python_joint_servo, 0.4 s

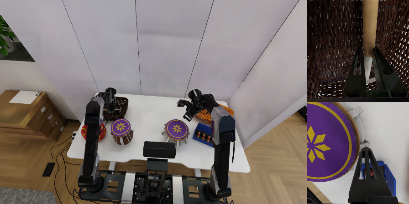R joints 16 125 -109 60 14 -41, 394 -184 178, 18 29 -94, 85 -53 0, 0. L joints 2 147 -116 42 7 -95, 512 357 51, 30 13 -95, 95 9 31, 15. Camera -130 13 928, 65 2 -76, 6 -100 2
right.servo_j([0.282, 2.186, -1.902, 1.046, 0.242, -0.716])
right.gripper.move(0.000)
left.servo_j([0.035, 2.569, -2.017, 0.731, 0.121, -1.654])
left.gripper.move(0.015)

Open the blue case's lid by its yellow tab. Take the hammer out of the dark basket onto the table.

left.servo_j([-0.053, 2.422, -2.206, 1.105, 0.261, -1.714])
left.gripper.move(0.000)
